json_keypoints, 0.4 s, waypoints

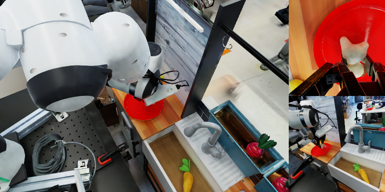R 555 94 148, 2 12 -99, -100 -3 -3, 33. Camera 295 -386 972, 26 50 -83, 89 -46 0
{"arm": {"points": [552.5, 80.1, 267.4, 582.0, 95.1, 149.0, 528.6, 93.6, 147.5]}}

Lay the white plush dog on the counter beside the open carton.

{"arm": {"points": [543.0, 76.8, 298.6, 552.6, 89.8, 179.3, 532.6, 89.2, 179.3]}}
